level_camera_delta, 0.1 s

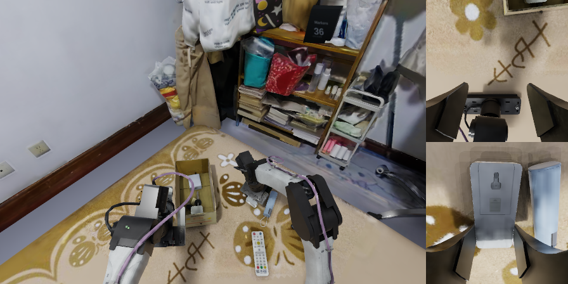R 166 837 485, 27 92 29, 76 -2 -65, 50. L -150 678 261, 0 89 46, 100 -1 2, 86. Camera 866, -1 72 70, 100 1 0

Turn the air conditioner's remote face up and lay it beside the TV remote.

R498457494511498508458 L522491513501501480501
